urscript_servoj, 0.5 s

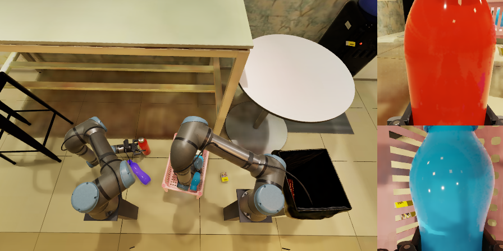R joints -22 -166 -108 -23 84 -99, 281 -117 216, -9 -45 -89, 18 87 -46, 63. L joints -52 -197 -69 -64 27 153, 523 322 128, 22 -95 -20, -97 -23 0, 72. Camera -124 -24 1691, 48 -2 -88, 1 -100 2
servoj([-0.3814, -2.8987, -1.8815, -0.4065, 1.4605, -1.7331]) # right
rq_move(72) # right
servoj([-0.9051, -3.4389, -1.2113, -1.1104, 0.4788, 2.6655]) # left
rq_move(46) # left

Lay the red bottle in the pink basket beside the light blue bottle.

servoj([-0.3830, -2.9011, -1.8771, -0.4074, 1.4605, -1.7341]) # right
rq_move(28) # right
servoj([-0.9051, -3.4336, -1.2205, -1.1043, 0.4784, 2.6648]) # left
rq_move(161) # left
